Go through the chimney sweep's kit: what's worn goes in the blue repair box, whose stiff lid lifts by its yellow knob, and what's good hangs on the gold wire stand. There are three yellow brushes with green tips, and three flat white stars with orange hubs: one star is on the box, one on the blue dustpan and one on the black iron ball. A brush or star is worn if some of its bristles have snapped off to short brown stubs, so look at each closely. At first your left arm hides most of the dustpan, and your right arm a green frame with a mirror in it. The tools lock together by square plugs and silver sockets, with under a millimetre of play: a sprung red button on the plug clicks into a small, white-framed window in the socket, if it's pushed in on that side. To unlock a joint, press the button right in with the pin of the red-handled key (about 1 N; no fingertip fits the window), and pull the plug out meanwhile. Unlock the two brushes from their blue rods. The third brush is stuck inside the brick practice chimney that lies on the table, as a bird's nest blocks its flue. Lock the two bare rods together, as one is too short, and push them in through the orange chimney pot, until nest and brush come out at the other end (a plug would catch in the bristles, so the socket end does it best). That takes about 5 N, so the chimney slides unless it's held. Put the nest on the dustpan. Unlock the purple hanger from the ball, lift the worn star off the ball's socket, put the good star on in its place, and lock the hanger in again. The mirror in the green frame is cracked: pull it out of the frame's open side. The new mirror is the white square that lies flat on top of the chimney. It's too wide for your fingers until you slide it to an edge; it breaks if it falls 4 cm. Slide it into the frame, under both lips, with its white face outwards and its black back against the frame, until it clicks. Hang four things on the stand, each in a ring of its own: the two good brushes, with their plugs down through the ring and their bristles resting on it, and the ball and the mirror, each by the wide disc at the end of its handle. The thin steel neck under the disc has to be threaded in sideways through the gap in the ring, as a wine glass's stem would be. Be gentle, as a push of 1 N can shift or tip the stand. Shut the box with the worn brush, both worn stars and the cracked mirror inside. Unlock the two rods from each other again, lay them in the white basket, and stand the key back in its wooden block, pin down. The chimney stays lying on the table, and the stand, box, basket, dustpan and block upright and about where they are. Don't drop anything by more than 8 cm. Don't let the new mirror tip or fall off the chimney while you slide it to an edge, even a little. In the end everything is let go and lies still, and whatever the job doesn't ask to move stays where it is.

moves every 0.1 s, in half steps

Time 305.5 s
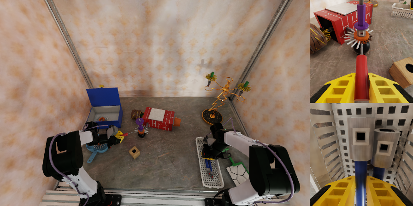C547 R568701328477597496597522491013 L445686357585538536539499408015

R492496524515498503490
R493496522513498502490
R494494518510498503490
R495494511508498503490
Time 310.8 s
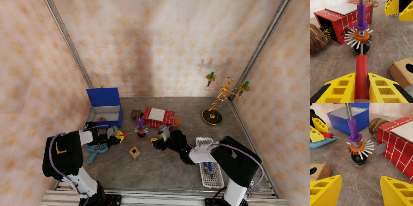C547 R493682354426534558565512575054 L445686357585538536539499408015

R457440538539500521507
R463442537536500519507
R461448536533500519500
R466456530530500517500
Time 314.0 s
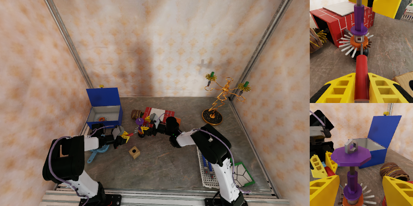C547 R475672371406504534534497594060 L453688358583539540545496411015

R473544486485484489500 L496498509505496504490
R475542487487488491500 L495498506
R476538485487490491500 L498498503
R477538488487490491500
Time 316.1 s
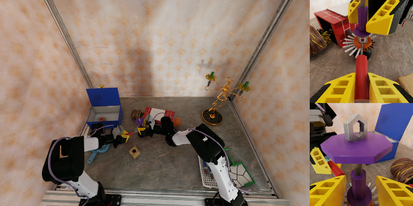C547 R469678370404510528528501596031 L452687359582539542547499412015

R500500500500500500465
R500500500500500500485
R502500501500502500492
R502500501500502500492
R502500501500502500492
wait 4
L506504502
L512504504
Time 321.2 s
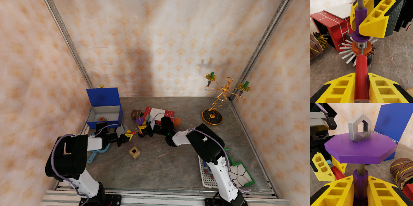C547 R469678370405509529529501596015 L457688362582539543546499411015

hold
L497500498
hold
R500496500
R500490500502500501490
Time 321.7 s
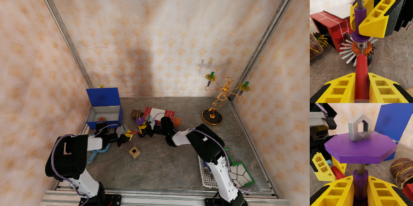C547 R469678370405509528529501596015 L457688362582539543546500411015

R500484500
R500480500503500502490
R500474500
R498470499505498504490
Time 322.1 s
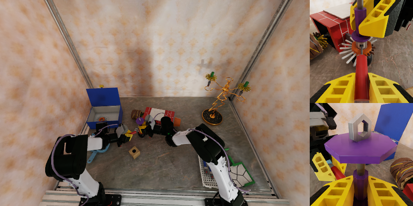C547 R469678370405510528529501596015 L457688362582539542546500411015

R500470500505498504490 L500498497
R500470500506500505490
R500470500506500505490
R499470502506500505490
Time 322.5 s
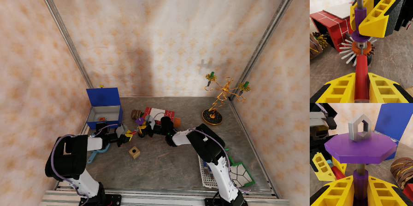C547 R469678370405510528528502596015 L457688361582539542546499411015

R499470502506500505490
R499470502506500505490
R499470502506500505490
R499470502508500506490
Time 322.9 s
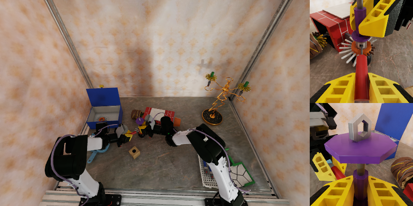C547 R469678369405511528528502596015 L457688361582539542546499411015

R500472503508500506490 L502500501
R500474503508500506490
R499476502508500506490
R499476502506500505490 L502500501
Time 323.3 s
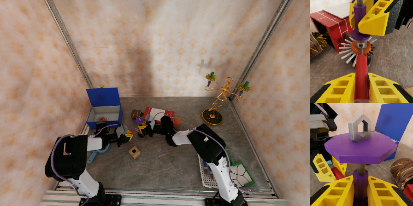C547 R469677369405510528528502596015 L457688361582539542546499411015

R499478502506500505490
R499480502506500505490 L502500501
R499484502506500505490
R499486502505500504490
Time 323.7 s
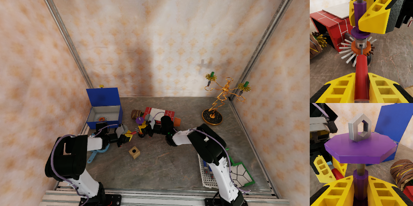C547 R469676369405510528528501596015 L457688361582539542546499411015

R499486502505500504490
R499488502
R499492502
R500496503
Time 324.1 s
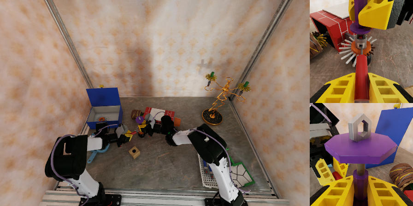C547 R469674369404507528528499596015 L457688361582539542546499411015

R500504503 L502500501
R502508504
R502508504 L502500504
R502510504
R502508504 L502500504
R500508503 L488500496
R500508503 L472500487
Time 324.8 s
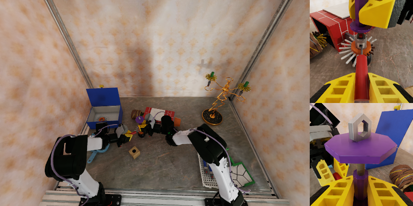C547 R469673369404507528528499596016 L457688361582539542546498411015

R500508503 L461498479500500497490
R500508503 L453498473
R499508502 L470494476
R499496502 L480484476506508499490
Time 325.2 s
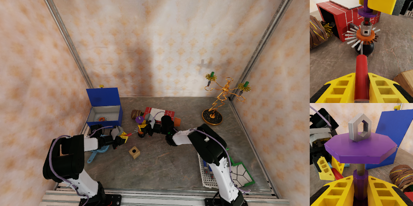C547 R469673369404507528528499596016 L450690359580541543550495413015

R499484502 L485478477508508499490
R499476502 L478476479510506497490
R499476502 L485476487510506497490
R499472502 L494478491508508496490
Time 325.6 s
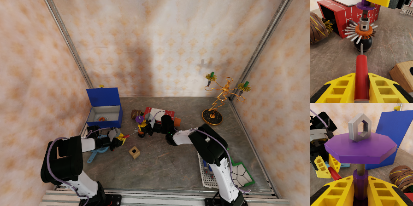C547 R469672369404507528528499596016 L447690356580541543549495413015

R499472502 L502478494510508497490
R499474502 L502476501511506495490
R499474502 L500474503511506495490
R499474502 L500474503511506495490
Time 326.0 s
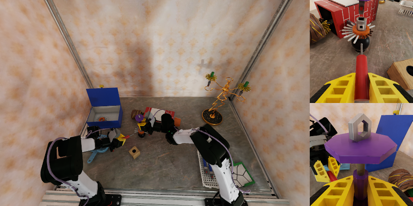C547 R469668369404506528528499596016 L447690355581540542548495412015

R499478502 L499476504510504497490
R499486502 L500480507508502499490
R499492502 L499486509
R499494502 L498494506
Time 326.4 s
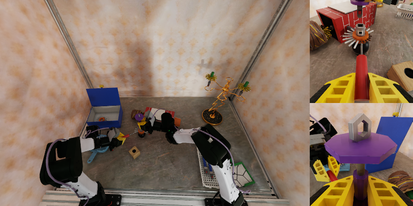C547 R469667369404506528528499596016 L447687355582538542546498411015

R499494502 L499500504
R499492502
R500492500
R500492500
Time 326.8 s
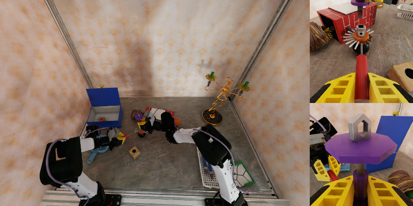C547 R469666369404508528528500596016 L447687356582538542546498411015

hold
hold
hold
hold
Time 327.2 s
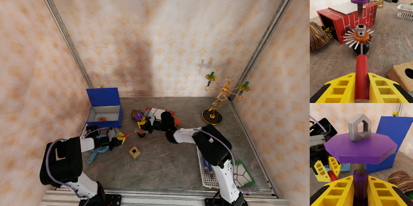C547 R468666369404508528528500596016 L447687356582538542546498411015

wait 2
R518478499 L504496495499506512490
R538456498 L507490490501512523490
R546444494 L508486489503514530490
R572462493 L510486483504518535490
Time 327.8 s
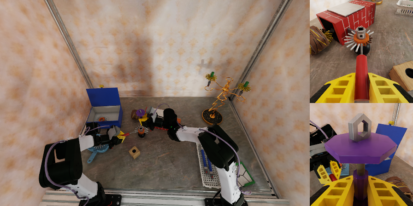C547 R472656370404504529529498596016 L447684356581542540543504410015

R586500491 L510492475500520537490
R585536488490496493490 L509498474497518538490
R587546489490496493490 L508498471498518540490
R585536485494494495490 L508496469498520540490
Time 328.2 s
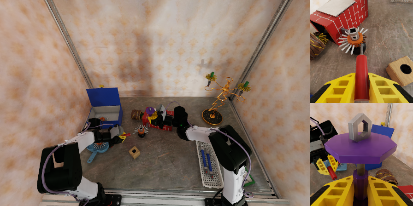C547 R486655371405507531531500595016 L450682355577554534533512406015

R583524481498492496490 L506494472499520539490
R586512481501492498490 L503494472499520542490
R587512479503492500490 L504494471499518542490
R583516479503492500490 L504494471499518542490
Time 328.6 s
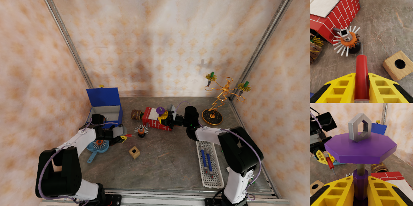C547 R501655371405507531531501595016 L452679353570566528522518404015

R553518479503492500490 L501488471500520544490
R523514479503490500490 L500486470501524550490
R504512478503490500490 L501484468502526556490
R500512480503492500490 L500482466500526557490
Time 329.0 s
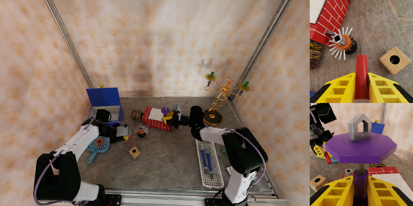C547 R506656371405507530530501595016 L455675351558578523506524403015

R500512483503494500490 L497486463501526560490
R501514486 L492490464501526560490
R501512488 L487496463501526560490
R500508493 L485500467502524561490
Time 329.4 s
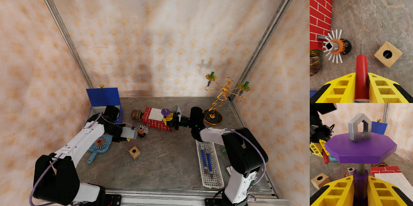C547 R506657369404507528528500596016 L458673348541589518487526404015

R500504497 L484500468504524562490
L484500471504526562490
L482498474504524562490
R500506500 L479500477504524562490
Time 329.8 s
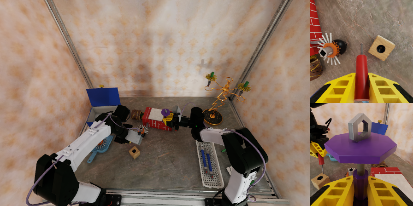C547 R506657369404507528528499596016 L461671344521596518468524409015

R500506500 L477504478503524564490
R500506500 L477510478502524566490
R500504503 L477508481502524568490
R499504502 L477504481504526570490
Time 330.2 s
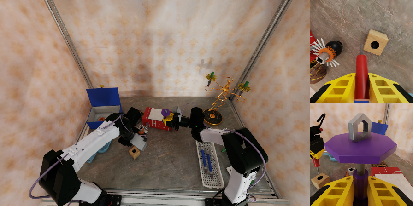C547 R506657369404507528528499596016 L463671341501598519451517415015

R500504503 L475502484505526568490
L471502486505524568490
L466510492504516555490
L465514497504510542490
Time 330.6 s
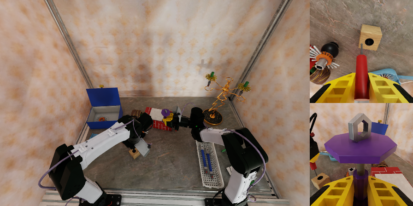C547 R506657369404507528528499596016 L465672339483596523438508422015

L464516498502504531490
L468522496500502527490
L470528493498504526490
L473534493498504526490
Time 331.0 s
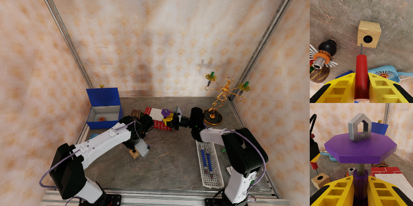C547 R506657369404507528528499596016 L463673338479595524438506422015

L476532495500504524490
L478526499500502520490
L480520500501502518490
L479516502501502518490
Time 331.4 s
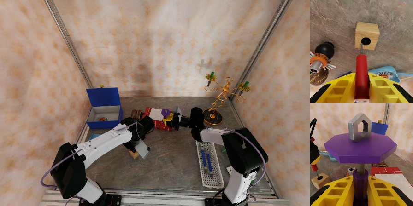C547 R506657369404507528528499596016 L463675338478595524437504423015

L477514501501502518490
L478514499500502520490
L478514499500502520490
L481512499500502517490
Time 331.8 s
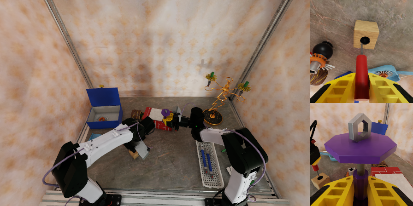C547 R506657369404507528528499596016 L462676338474594524436502423015

L484508498501500513490
L488502499500500507490
L492500497
L495500496
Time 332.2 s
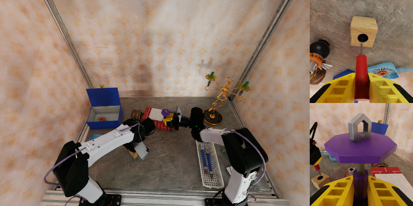C547 R506657369404507528528499596016 L461677339471592525436501423015

L496500495
L496500495
L496500495
L498500496
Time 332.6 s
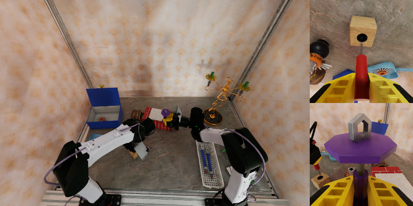C547 R506657369404507528528499596016 L461677338470592525436500423015

hold
hold
hold
hold
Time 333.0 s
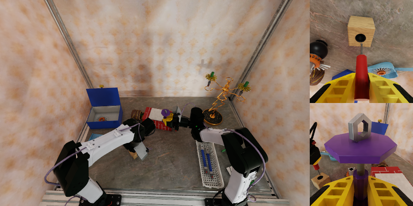C547 R506657369404507528528500596016 L460677338470592524436499423015

hold
L504512501
L507524500
L509536501
L512542504
L519540509505500494490
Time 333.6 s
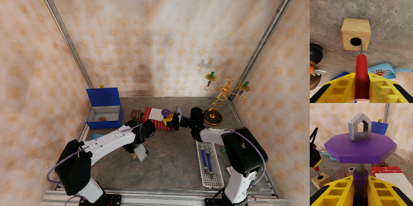C547 R506657369404507528528500596016 L460680337467592522436495424015

L517546510506498492490
L514552508503498492490
L516552509504496491490
L517556510503496490490
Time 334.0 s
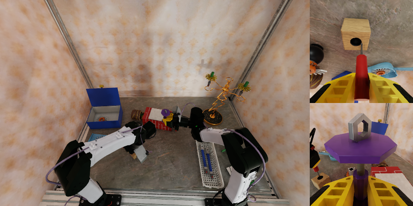C547 R506657369404507528528500596016 L460680337466591524434496425015

L519560511503496490490
L518566513503496490490
L518572513501494488490
L518574513500494490490
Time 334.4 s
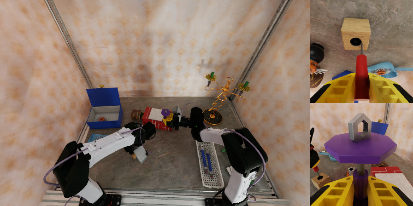C547 R506657369404507528528500596016 L460680336467591526434497425015

L518574513500494490490
L519570514500494490490
L519570514500494490490
L519570514500494490490
L519570514500494490490
L519570514500494490490
L519570514500494490490
L519570514500494490490
L515546511500494490490
L510520507500494490490
L508498503500494490490
L501480498497494490490
L508474506498494489490
L516466512497496490490
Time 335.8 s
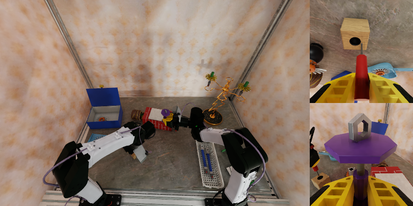C547 R506657369404507528528500596016 L460678336468591524435497424015

L519476511500498490490
L516494509500498493490
L509510501499498494490
L509508501499498494490
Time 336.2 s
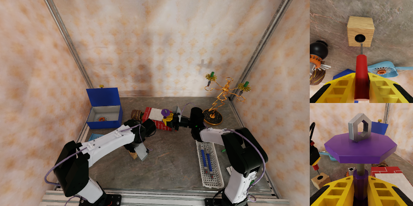C547 R506657369404507528528500596016 L461677338469592525435498424015

L507506500499498494490
L509506501499498494490
L509506501499498494490
L507506500499498494490
L507504500499498494490
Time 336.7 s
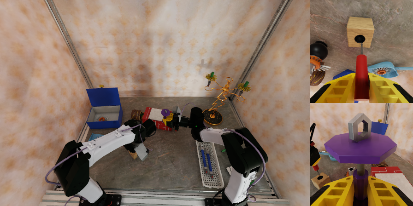C547 R506657369404507528528500596016 L461677337469592524435498424015

L507504500500498493490
L506504502
L505502504
L504500505
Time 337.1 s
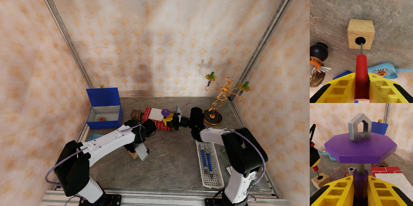C547 R506657369404507528528500596016 L461678337470592524435499424015

L502498504
hold
hold
hold
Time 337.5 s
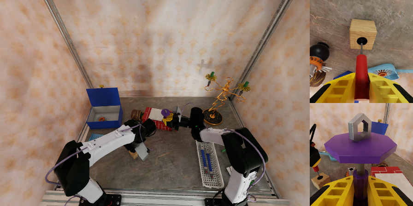C547 R506657369404507528528500596016 L462678338471592524436500424015

hold
L500504500499500502490
L499510502496500505490
L499514502496500505490
L502518501494500505490
L502522501495500504490
L502522501
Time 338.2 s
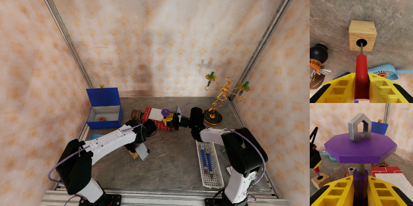C547 R506657369404507528528500596016 L462679338469592523436498423015

L502522501
L503524502500500500490
L503520502
L503520502501500498490
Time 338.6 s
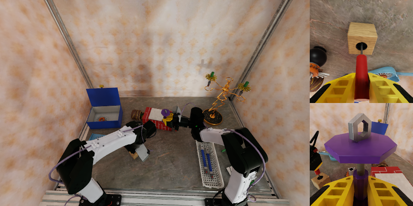C547 R506657369404507528528500596016 L462682338470592523436498423015

L505520504
L504518501
L503516500
L501518498
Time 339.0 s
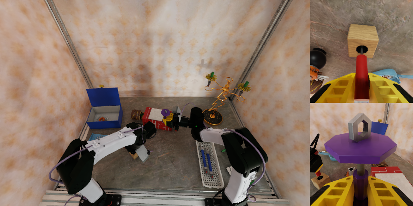C547 R506657369404507528528500596016 L462684338470592524436499423015

L501516498
L501512498
L503506500
L503504500
